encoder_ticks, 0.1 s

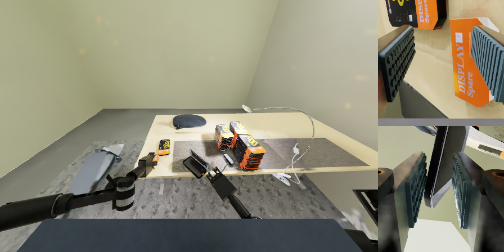R joints -67 43 -94 93 -51 111, 525 -123 71, 89 43 -11, -44 80 -42, 19. L joints 39 39 -114 1 63 0, 589 249 70, 79 0 -62, -62 0 -79, 43. Torso joints 253. Base. Camera 103 0 705, 81 0 -58, 0 -100 0
1289,2536,975,3103,1464,3313,19,2495,2489,746,2063,2766,2044,43,253,0,0,2048

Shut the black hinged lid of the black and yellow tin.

1277,2541,965,3113,1466,3148,19,2495,2489,746,2063,2766,2044,48,253,0,0,2048
